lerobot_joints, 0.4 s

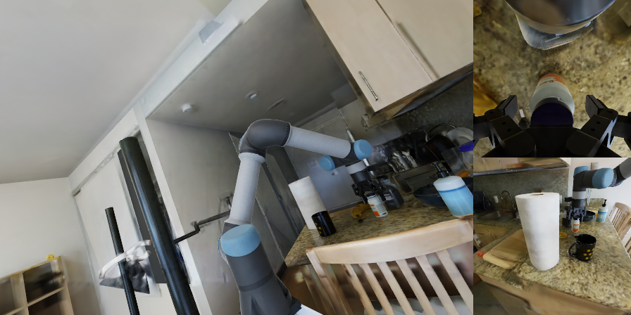R joints -189 -55 87 -122 -90 2, 690 26 69, 1 0 -100, -20 -98 0, 85. Camera -210 -589 336, 46 87 19, 85 -36 -39
{"j1.pos": -189.0, "j2.pos": -54.8, "j3.pos": 87.0, "j4.pos": -122.4, "j5.pos": -90.1, "j6.pos": 2.4, "grip.pos": 100}

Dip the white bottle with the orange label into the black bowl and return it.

{"j1.pos": -189.0, "j2.pos": -54.5, "j3.pos": 87.3, "j4.pos": -122.7, "j5.pos": -90.2, "j6.pos": 2.2, "grip.pos": 100}
